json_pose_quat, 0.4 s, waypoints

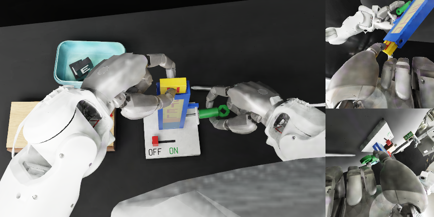R 415 -96 75, 5 61 -79, -100 8 0, 15, tips -42 -84 194, -42 -110 196, -24 -79 96, -4 -83 91, 16 -88 80. L 422 -3 278, -2 -74 -67, 100 -3 1, 13, tips -40 83 193, -41 105 194, -25 76 99, -5 79 94, 14 82 84. Camera 191 54 871, 31 -5 -95, -17 -99 0
{"right": {"position": [0.415, -0.096, 0.075], "rotation": [0.238, -0.641, 0.696, 0.217], "gripper": 0.015, "thumb": [-0.042, -0.084, 0.194], "index": [-0.042, -0.110, 0.196], "middle": [-0.024, -0.079, 0.096], "ring": [-0.004, -0.083, 0.091], "little": [0.016, -0.088, 0.080]}, "left": {"position": [0.422, -0.003, 0.278], "rotation": [0.284, 0.657, 0.636, -0.287], "gripper": 0.013, "thumb": [-0.040, 0.083, 0.193], "index": [-0.041, 0.105, 0.194], "middle": [-0.025, 0.076, 0.099], "ring": [-0.005, 0.079, 0.094], "little": [0.014, 0.082, 0.084]}}

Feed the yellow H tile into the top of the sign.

{"right": {"rotation": [0.239, -0.641, 0.697, 0.216], "gripper": 0.010, "index": [-0.042, -0.109, 0.196]}, "left": {"position": [0.423, -0.003, 0.271], "rotation": [0.283, 0.658, 0.636, -0.287], "gripper": 0.008}}
